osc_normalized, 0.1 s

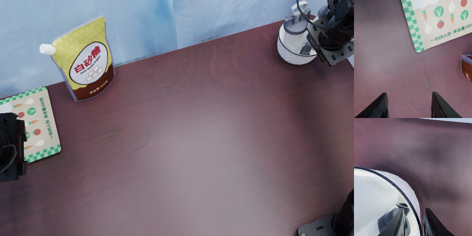R 377 -449 63, 26 -24 -93, -96 -15 -23, 20. L 317 231 163, 24 -7 -97, 94 -23 24, 40. Camera 49 37 710, 39 -14 -91, -34 -94 0

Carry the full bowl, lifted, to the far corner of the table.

[0.000, 0.000, 0.000, -0.004, -0.004, 0.002, 0.54, 0.000, 0.000, 0.000, 0.000, 0.000, 0.000, 0.19]
